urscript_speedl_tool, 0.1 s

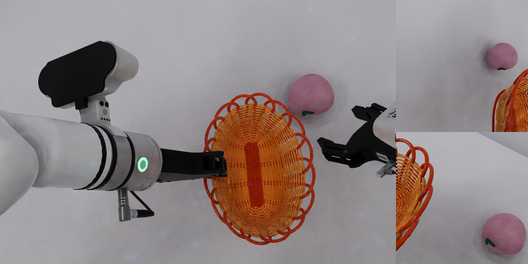R 196 708 294, -40 75 53, 75 -7 66, 61. L 22 640 213, 56 80 21, 82 -56 -6, 7. Camera 781, 0 93 38, 100 0 0

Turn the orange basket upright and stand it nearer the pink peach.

speedl(in_tool([0.007, 0.033, -0.012, -0.02, -0.04, 0.22]), a=5) # right
rq_move(0) # right
speedl(in_tool([-0.015, 0.014, 0.014, -0.03, -0.03, -0.05]), a=5) # left
rq_move(255) # left
